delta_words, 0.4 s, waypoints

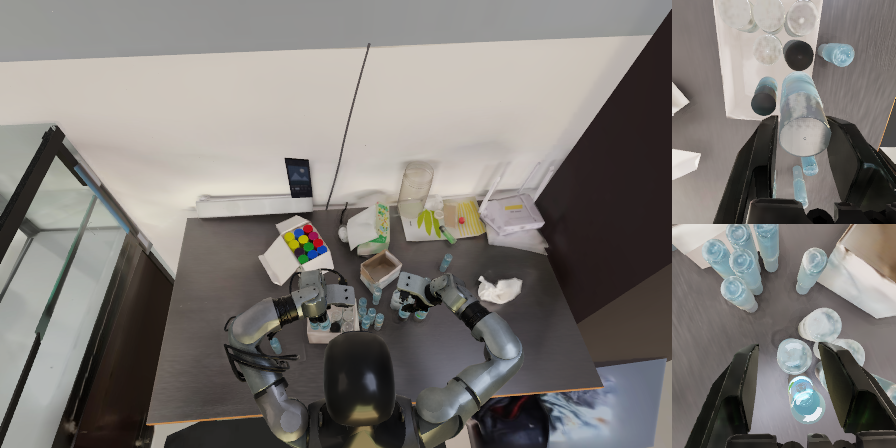R 190 964 405, -47 87 15, 33 1 94, 40. L -41 914 350, 9 99 -4, 6 -5 -100, 30. Camera 1092, 0 82 57, 100 0 0

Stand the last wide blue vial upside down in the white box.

R right 9 down 5 away 4 tipnear 1 cw 1 tipright 4 close 1 L left 4 down 2 away 3 tipaway 1 tipleft 4 close 12
